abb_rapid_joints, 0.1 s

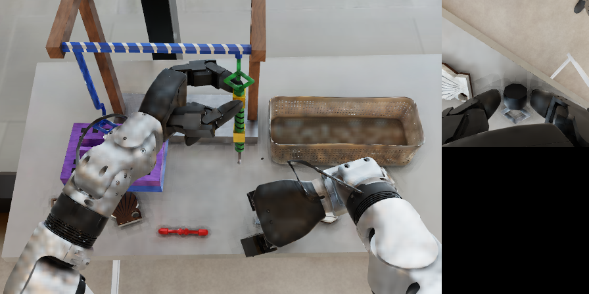R joints -65 -20 81 67 -100 -43 -82, 305 -48 14, 22 3 -97, -59 80 -11, 32, tips -21 79 124, -20 119 116, -53 60 56. L joints -44 28 -23 9 -46 33 10, 392 14 216, 4 -100 -2, 100 3 3, 16, tips 1 71 126, 1 94 129, 42 40 58. Camera -3 -1 702, 55 5 -83, 6 -100 -2
T_ROB_R: MoveAbsJ [-64.6,-19.8,81.1,66.7,-99.7,-42.6,-82.1], vmax, fine, tool0;
T_ROB_R: g_MoveTo 32.1;
T_ROB_R: Set_thumb [-20.7,79.5,124.0];
T_ROB_R: Set_index [-19.6,119.3,116.5];
T_ROB_R: Set_middle [-53.3,59.9,56.4];
T_ROB_L: MoveAbsJ [-44.1,27.9,-22.8,9.2,-46.1,33.4,9.7], vmax, fine, tool0;
T_ROB_L: g_MoveTo 15.6;
T_ROB_L: Set_thumb [1.2,71.3,125.8];
T_ROB_L: Set_index [0.7,94.1,129.4];
T_ROB_L: Set_middle [42.3,40.4,58.4];

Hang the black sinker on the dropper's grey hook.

T_ROB_R: g_MoveTo 0.0;
T_ROB_R: Set_thumb [-19.7,83.9,123.0];
T_ROB_R: Set_index [-18.4,115.5,115.5];
T_ROB_L: g_MoveTo 0.0;
T_ROB_L: Set_thumb [1.3,71.4,125.7];
T_ROB_L: Set_index [0.7,94.2,129.4];
